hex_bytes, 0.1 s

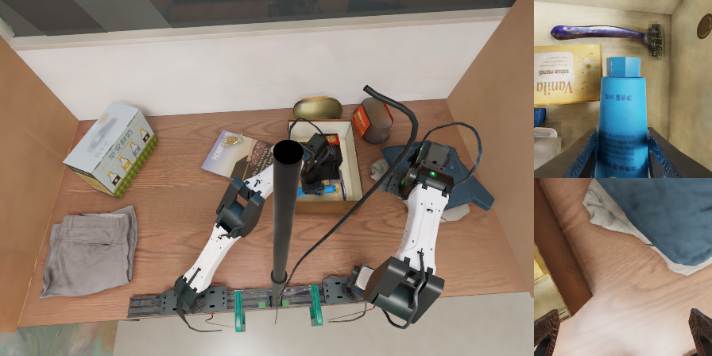R 387 790 378, 18 91 36, 90 0 -44, 92. L 168 936 450, 43 90 -8, 2 -10 -99, 36. Camera 1007, -1 88 47, 100 2 0

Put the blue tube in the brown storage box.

8008008008008008000327E18028347FA7F67F9A97
